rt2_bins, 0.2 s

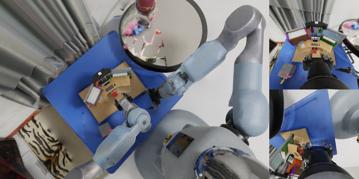R 299 -74 111, 19 45 -87, -93 38 0, 76. L 425 5 129, 56 -7 -83, -11 -99 1, 45. Camera 267 52 1304, 10 -11 -99, -73 -69 0

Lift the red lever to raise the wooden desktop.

0 128 128 128 128 128 128 64 113 132 119 129 129 123 142
